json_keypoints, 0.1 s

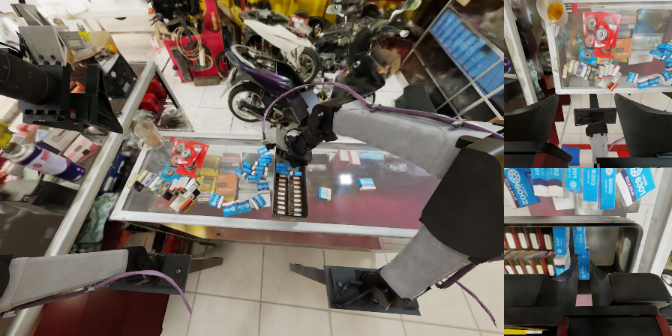R 347 -109 52, 2 37 -93, 100 -4 1, 16. L 274 353 300, 47 -2 -88, -1 -100 1, 87. Camera 53 5 550, 47 5 -88, 6 -100 -2
{"right": {"points": [344.7, -153.6, 163.9, 329.1, -108.7, 52.3, 364.8, -110.0, 52.5]}, "left": {"points": [217.2, 355.3, 405.6, 273.0, 299.6, 300.5, 274.4, 406.6, 299.1]}}

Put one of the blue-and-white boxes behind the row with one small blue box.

{"right": {"points": [341.7, -154.5, 150.6, 331.4, -112.3, 38.2, 351.4, -113.0, 37.9]}, "left": {"points": [217.2, 355.3, 405.7, 273.0, 299.7, 300.7, 274.6, 406.6, 299.3]}}
